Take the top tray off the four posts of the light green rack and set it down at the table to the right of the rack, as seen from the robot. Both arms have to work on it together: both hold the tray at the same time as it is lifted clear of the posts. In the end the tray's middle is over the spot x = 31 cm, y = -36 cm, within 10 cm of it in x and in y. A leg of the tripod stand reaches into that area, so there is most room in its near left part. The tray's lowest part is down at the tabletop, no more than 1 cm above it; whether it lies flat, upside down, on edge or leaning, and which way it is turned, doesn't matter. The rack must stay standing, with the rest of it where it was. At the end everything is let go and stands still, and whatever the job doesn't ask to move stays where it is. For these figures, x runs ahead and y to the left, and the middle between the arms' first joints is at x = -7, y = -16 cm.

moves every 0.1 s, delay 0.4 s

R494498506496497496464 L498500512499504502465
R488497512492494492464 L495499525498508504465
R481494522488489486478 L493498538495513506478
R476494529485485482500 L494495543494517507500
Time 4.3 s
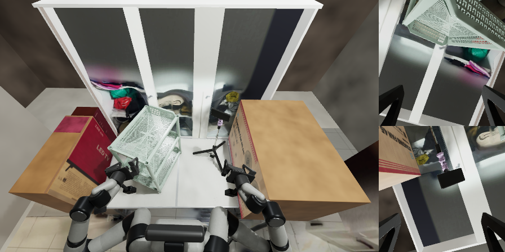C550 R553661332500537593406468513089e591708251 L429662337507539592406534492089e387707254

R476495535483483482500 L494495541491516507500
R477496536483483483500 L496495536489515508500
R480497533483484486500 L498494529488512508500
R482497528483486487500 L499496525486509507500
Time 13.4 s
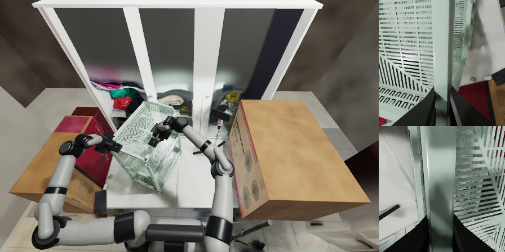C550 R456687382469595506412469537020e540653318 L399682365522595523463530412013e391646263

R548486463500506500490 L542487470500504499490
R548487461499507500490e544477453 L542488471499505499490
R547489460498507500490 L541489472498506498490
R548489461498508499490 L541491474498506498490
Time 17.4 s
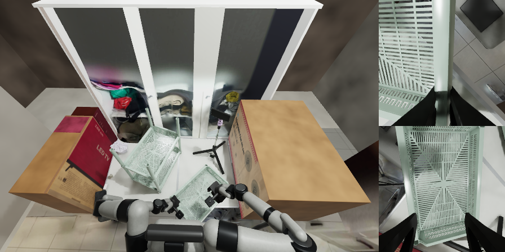C550 R534749321464593508439470574052e587652254 L479808318527596510429527434013e397705295

L500503498
L501502498
L500502498
L500502499
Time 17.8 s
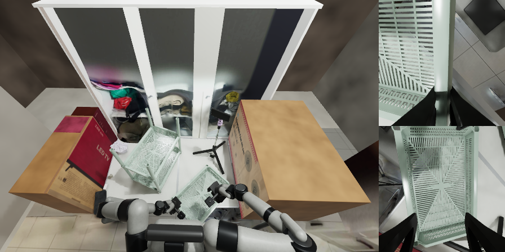C550 R534749321464593507439471574052e587652254 L480810319529595512430529434013e399709294

L500502498
L500502499
L500502498
L500502498500499499534
L500502498500499499534
L499502499500499500527
L499502500500498500507
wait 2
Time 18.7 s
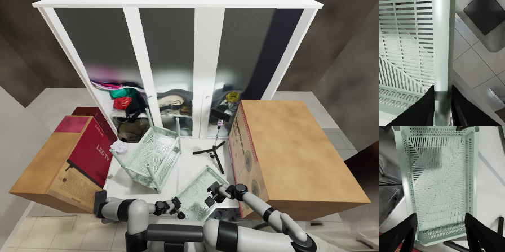C550 R534749321464593507439471574052e587652254 L481810318529595511430529435038e399709294

hold
L496493499
L493484498
L490472497
L488466497
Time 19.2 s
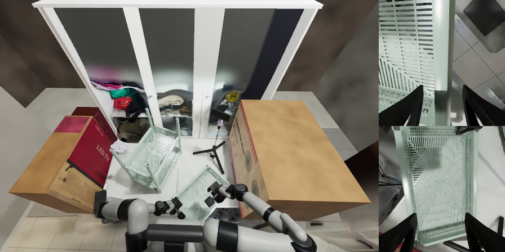C550 R534749321464593507439471574052e587652254 L481811318529595511430529435044e398709294

L488473498
L489482499
L494492498
L498497497
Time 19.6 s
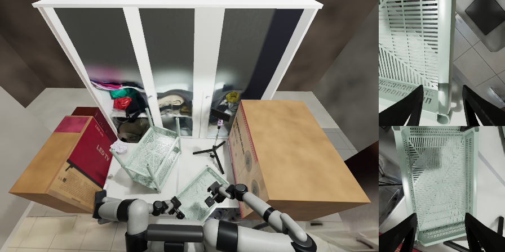C550 R534749321464593507439471574052e587652254 L479801317531594513431531435044e396704292

L498499499
L498499498
L498499498
L499499499
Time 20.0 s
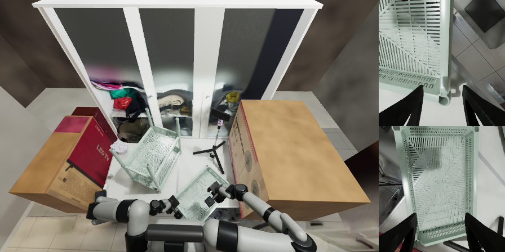C550 R534749321464593507439471574052e587652254 L477797318530594513431531435044e393698291

hold
hold
hold
hold
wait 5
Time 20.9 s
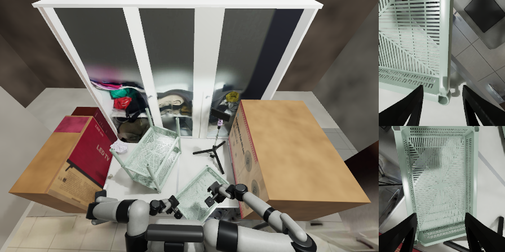C550 R534749321464593507439471574052e587652254 L476797318530595513431531434044e393698291

hold
hold
hold
hold
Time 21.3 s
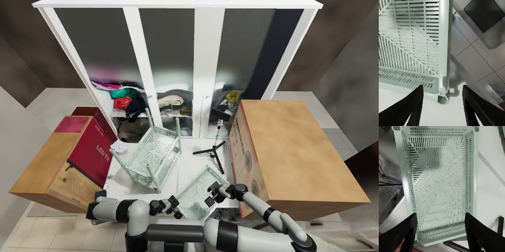C550 R534749321464593507439471574052e587652254 L476797317529595513431530434044e393698291

hold
hold
hold
hold
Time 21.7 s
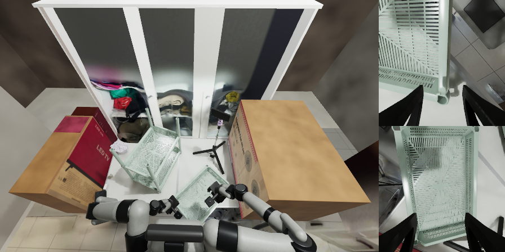C550 R534749321464593507439471574052e587652254 L476797317529595513431530434044e393698291

hold
hold
hold
hold
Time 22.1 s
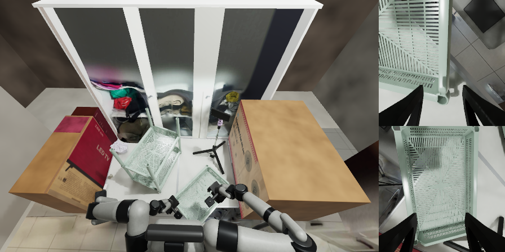C550 R534749321464593507439471574052e587652254 L476797317529595513431530434044e393698291

done
